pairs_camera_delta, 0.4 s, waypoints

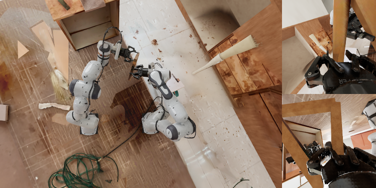R -81 -196 1507, -90 -12 42, -27 91 -32, 42. L -36 -325 1530, 95 31 6, -31 88 35, 67. Camera 1842, 12 -15 -98

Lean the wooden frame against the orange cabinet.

R: position x=+44 y=-5 z=-1 rotation rx=+1.4 ry=+2.1 rz=+2.3 grip=-40 | L: position x=-43 y=-12 z=-2 rotation rx=+0.1 ry=+0.0 rz=+0.0 grip=-1
